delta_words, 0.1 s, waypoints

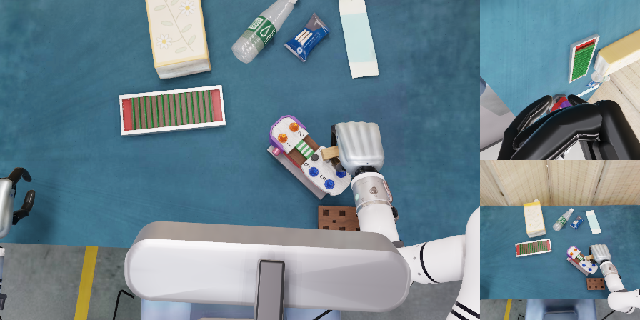R 194 962 199, -50 86 1, 0 -1 100, 21, tips -22 103 110, -42 122 137, -43 79 92, -54 79 74, -68 84 61. L -414 931 125, 62 67 40, -6 -47 88, 17, tips 29 97 114, 53 115 133, 49 78 87, 63 78 74, 72 83 55. Camera 1117, 0 98 19, 100 0 0

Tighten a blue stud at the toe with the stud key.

R up 15 tipaway 0 close 21t500500501i500499500m500500500r500500500 L right 0 cw 1 open 1t500501499i500498499r500500500
